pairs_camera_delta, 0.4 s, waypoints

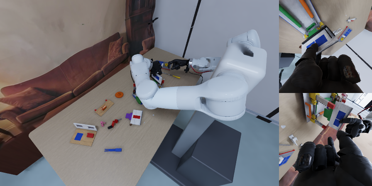R 256 -206 1046, -84 39 -39, 53 40 -75, 25, tips 8 -131 189, 6 -165 191, -6 -136 119, 4 -135 105, 26 -135 103. L 142 -136 1006, 18 74 65, 78 -51 36, 3, tips 26 145 184, 23 160 180, -2 143 106, 14 142 90, 39 133 86. Camera 843, 0 -67 -75

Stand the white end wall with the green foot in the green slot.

R: position x=+0 y=+0 z=+0 rotation rx=+0.0 ry=+0.1 rz=-0.1 grip=+3 thumb thumb_x=+1 thumb_y=-1 thumb_z=+0 index index_x=+0 index_y=+1 index_z=+0 | L: position x=+3 y=+3 z=+23 rotation rx=-4.8 ry=+0.2 rz=+2.0 grip=-3 thumb thumb_x=+0 thumb_y=+0 thumb_z=+0 index index_x=+0 index_y=+0 index_z=+0 little little_x=+0 little_y=+0 little_z=+0
